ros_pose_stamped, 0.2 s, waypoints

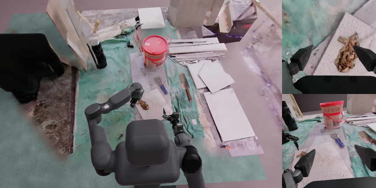R 419 -214 197, 95 14 -28, 15 -99 0, 88. L 526 50 60, 4 5 -100, 77 -64 0, 87. Camera -103 18 1442, 47 -1 -88, -5 -100 -2
right_pose: {position: {x: 0.4188, y: -0.2140, z: 0.1970}, orientation: {x: -0.798, y: -0.061, z: -0.598, w: 0.045}}
right_gripper: {position: 0.0882}
left_pose: {position: {x: 0.5258, y: 0.0500, z: 0.0605}, orientation: {x: -0.904, y: -0.427, z: -0.030, w: 0.015}}
left_gripper: {position: 0.0869}

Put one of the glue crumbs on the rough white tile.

left_pose: {position: {x: 0.5269, y: 0.0829, z: 0.0616}, orientation: {x: -0.896, y: -0.443, z: -0.035, w: 0.018}}
left_gripper: {position: 0.0872}
